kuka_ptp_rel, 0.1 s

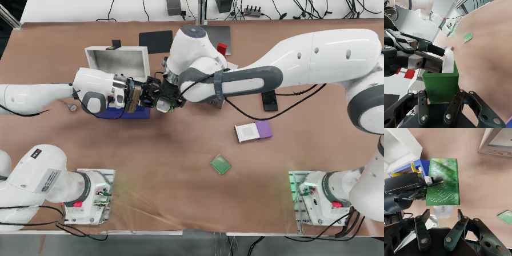R joints 31 37 35 -89 0 134 71, 319 164 216, -21 37 -90, -25 -92 -32, 77. L joints 67 79 -70 -148 69 169 93, 390 171 166, 2 -87 -49, -55 40 -73, 65. Camera -16 32 933, 31 2 -95, 0 -100 -2

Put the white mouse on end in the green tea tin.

R: PTP_REL {A1 -0.17, A2 -0.27, A3 0.08, A4 -0.01, A5 0.15, A6 -0.23, A7 -0.09}
R: GRIP(76.7)
L: GRIP(25.9)
